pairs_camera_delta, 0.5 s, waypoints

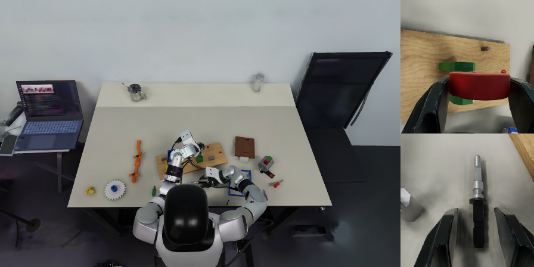R 7 235 1126, -81 36 46, -5 -82 56, 33. L -10 71 1118, 24 -2 97, 87 -44 -23, 47. Camera 1068, 2 -57 -82

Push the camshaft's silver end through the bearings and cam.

R: position x=-1 y=+2 z=+3 rotation rx=+0.6 ry=+0.3 rz=-0.1 grip=-33 | L: position x=+0 y=+0 z=+0 grip=-43
